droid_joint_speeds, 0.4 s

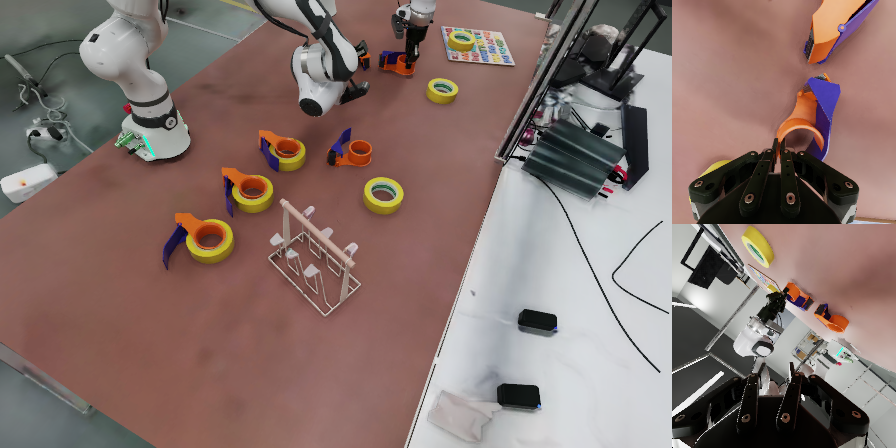R joints 10 27 21 -127 110 108 -18, 417 -17 235, -4 100 0, -76 -3 -65, 42. L joints -24 28 -2 -120 3 147 122, 524 284 57, -2 2 -100, -52 86 3, 8. Camera 851 -1134 873, -22 55 -80, 89 45 6

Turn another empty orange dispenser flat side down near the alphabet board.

[0.00, 0.00, 0.00, 0.00, 0.00, 0.00, 0.00, 0.53, 0.01, 0.05, 0.00, 0.01, -0.01, 0.03, 0.03, 1.00]
